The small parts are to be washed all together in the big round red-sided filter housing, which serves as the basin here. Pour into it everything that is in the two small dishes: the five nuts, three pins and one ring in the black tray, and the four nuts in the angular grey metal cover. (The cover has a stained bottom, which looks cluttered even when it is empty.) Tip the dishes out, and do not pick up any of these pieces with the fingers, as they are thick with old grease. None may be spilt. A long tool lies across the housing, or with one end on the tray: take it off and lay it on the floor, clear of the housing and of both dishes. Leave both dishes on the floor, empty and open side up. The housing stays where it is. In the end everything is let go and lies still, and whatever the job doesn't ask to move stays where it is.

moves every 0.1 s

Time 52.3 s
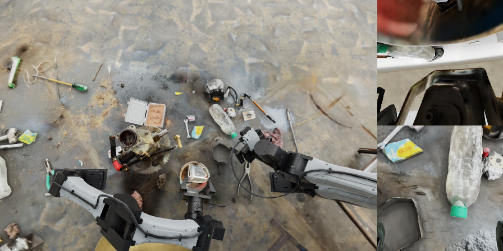C576 R553683284456575549572497569098 L508681247512545588401494516085

hold
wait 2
L499505497490498502490
L498509493481496504490
L497505490466494505490
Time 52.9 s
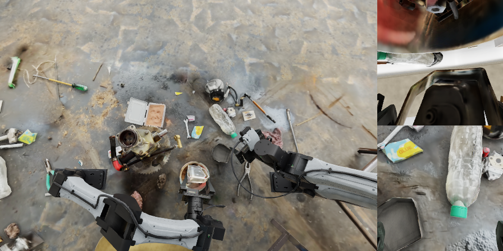C576 R553683284456575549572497569098 L506684246508551585402491515085

L498496489454493505490
L509478499450492497490
L518463506452491489490
L532453518457491478490
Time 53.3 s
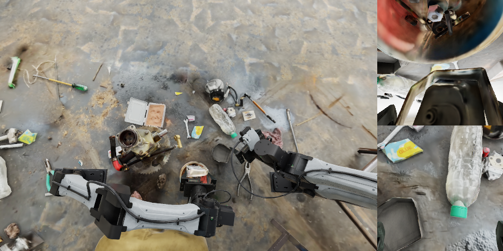C576 R553683284456575549572497569098 L507680251499581559400495505085

L541449525461491471490
L544447538467488465490
L544442549471485461490
L532446560476482461490
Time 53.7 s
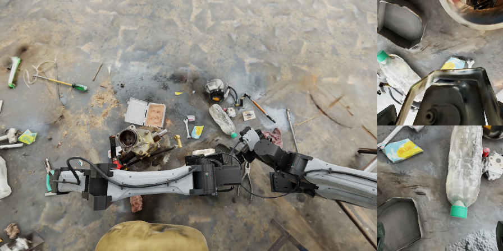C576 R553683284456575549572497569098 L515668268513592536403520485085

L519452567478480463490
L503462569481478466490
L497467569482477466490
L488471566484477465490
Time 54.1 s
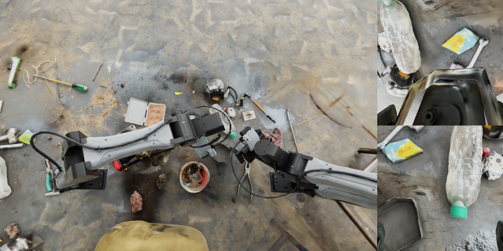C576 R553683284456575549572497569098 L507665295522594527418533454085

L483470564486478464490
L476471560489478463490
L473470558492479462490
L467473552494479462490
